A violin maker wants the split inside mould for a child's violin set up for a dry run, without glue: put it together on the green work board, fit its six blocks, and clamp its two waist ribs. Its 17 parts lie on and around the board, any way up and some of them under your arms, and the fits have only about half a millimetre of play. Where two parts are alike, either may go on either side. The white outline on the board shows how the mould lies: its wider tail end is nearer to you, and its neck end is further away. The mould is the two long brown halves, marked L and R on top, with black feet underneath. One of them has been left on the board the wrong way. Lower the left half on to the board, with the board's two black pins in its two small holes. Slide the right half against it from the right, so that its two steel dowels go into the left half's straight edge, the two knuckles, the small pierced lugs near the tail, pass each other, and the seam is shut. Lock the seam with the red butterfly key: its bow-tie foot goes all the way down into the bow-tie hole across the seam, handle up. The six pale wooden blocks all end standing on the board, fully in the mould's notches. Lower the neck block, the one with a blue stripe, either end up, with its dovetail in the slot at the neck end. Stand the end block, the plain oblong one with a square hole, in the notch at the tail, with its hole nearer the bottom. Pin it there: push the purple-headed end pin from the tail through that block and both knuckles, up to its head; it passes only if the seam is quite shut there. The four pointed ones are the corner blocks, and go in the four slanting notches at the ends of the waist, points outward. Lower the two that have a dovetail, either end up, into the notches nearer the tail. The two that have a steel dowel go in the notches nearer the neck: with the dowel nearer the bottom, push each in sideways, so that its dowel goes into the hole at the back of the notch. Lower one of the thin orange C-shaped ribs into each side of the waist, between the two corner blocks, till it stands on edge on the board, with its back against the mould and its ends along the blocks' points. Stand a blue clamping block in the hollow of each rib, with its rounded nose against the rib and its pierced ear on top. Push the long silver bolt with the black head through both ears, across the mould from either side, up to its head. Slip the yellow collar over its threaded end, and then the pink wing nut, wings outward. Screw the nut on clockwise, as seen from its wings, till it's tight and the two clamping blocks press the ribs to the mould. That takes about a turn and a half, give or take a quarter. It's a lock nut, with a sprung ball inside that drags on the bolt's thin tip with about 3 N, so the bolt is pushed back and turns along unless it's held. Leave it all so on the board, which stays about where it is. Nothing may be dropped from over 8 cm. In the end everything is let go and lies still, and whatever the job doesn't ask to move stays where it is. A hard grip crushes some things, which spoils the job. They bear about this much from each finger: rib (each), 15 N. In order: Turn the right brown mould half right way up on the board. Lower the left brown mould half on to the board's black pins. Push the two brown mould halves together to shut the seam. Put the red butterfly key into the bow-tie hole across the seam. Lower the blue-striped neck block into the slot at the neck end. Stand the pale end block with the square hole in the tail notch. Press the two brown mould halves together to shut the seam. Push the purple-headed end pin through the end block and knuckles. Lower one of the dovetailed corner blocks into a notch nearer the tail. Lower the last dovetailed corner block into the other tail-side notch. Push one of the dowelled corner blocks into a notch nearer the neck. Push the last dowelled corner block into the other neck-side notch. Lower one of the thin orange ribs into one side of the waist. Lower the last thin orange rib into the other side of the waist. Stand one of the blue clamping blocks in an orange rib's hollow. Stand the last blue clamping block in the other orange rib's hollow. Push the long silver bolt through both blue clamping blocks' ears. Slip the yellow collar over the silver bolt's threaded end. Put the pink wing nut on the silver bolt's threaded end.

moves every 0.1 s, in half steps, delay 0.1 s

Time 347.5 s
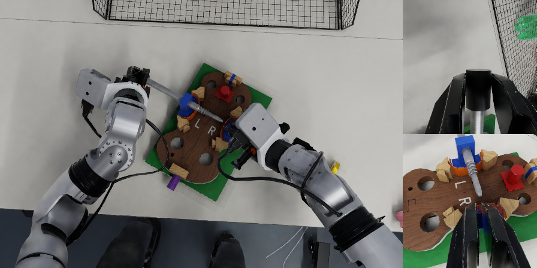C577 R509684298439557554568504573005e556643235 L465688326494569572535434566021e440672259

R503494512511500502500 L495502497517498492490e501526471
R505496511509502502500 L494500499515498494490
R506500509507502503500 L490498502510498498490
R508506506 L494500499
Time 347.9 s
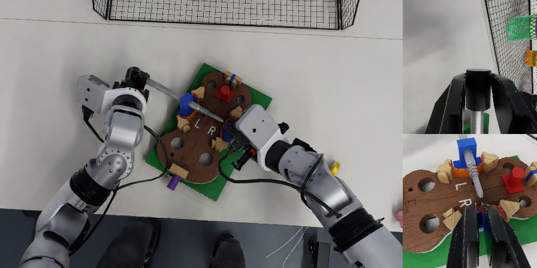C577 R509684298437555555567503574005e556644234 L465688325497563577532427561021e440675256

R510506506 L495504497
R510504506 L495504497
R512504506 L493506497
R511504504 L495504497
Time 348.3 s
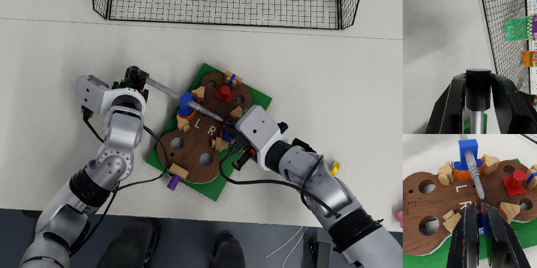C577 R508685299436553556567503574005e556645234 L465688325497563578531427560021e440675256

R511504504 L498504499
R511504504
R511502504
R511504504
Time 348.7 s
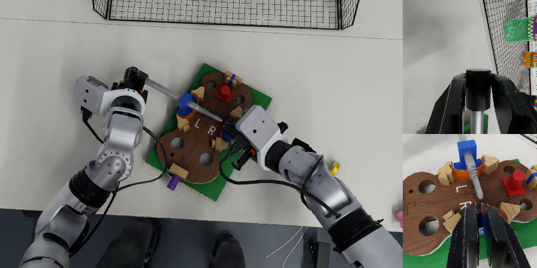C577 R508685299436553556567503575005e556645234 L465688325496563578531427560021e440675256

R511504504
R512504506 L500502498501500504490
R511504504 L499502496502500508490
R511504504 L506502492501500506490
R511504504 L512502491
R511504504 L514504491
